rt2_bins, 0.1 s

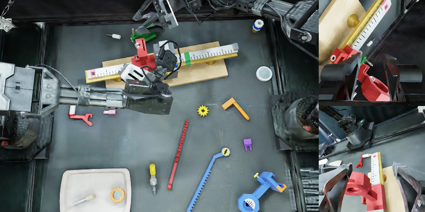R 265 62 223, -28 93 -25, 87 14 -46, 65. L 143 96 154, 66 43 -61, 25 64 73, 33. Camera -171 13 885, 27 -1 -96, -3 -100 0

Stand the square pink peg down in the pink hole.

0 128 128 128 128 128 128 0 126 131 127 135 140 122 124
